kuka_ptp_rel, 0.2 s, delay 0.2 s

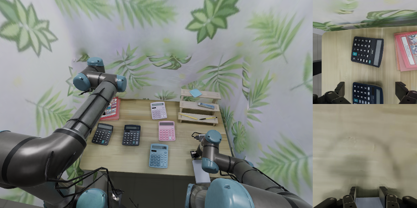R joints 76 -100 153 -144 -90 163, 291 -238 15, 1 0 -100, 6 -100 0, 45. L joints 82 -84 94 -88 -92 -278, 482 361 244, -22 0 -98, 98 0 -22, 88. Camera -65 48 986, 63 0 -77, 3 -100 2

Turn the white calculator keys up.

R: PTP_REL {A1 4.31, A2 -3.70, A3 -1.48, A4 4.81, A5 -3.73, A6 4.26}
R: GRIP(44.0)
L: GRIP(87.2)
